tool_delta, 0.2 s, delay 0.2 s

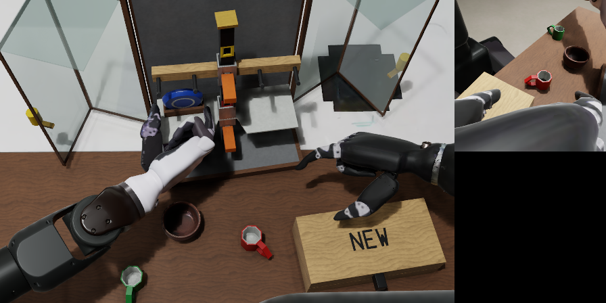R 138 736 316, -71 49 -50, -60 -7 79, 79, tips -26 74 166, -26 170 168, -36 102 114, -47 103 106, -63 105 95. L -74 712 441, -18 -5 98, 92 34 18, 69, tips 14 93 156, 12 178 152, 27 113 100, 43 111 100, 65 111 101. Camera 858, 0 89 46, 100 0 0

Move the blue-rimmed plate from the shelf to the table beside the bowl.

R500500500500500500505t500501500i500500500 L497508511497499499504t500501500i500499500
